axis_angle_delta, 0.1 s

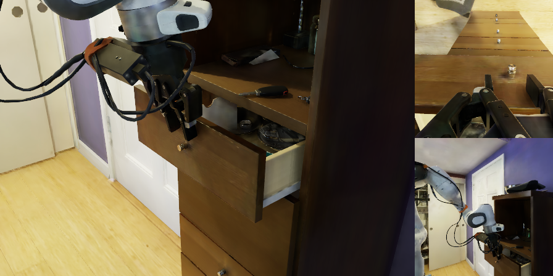R 464 -80 191, 22 -5 -97, -6 100 -7, 43. Camera 124 -642 513, 51 73 -46, 82 -57 0

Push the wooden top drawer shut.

position: 5.6 0.8 0.0; rotation: 0.12 -0.99 0.00 4.7; gripper: 4.3
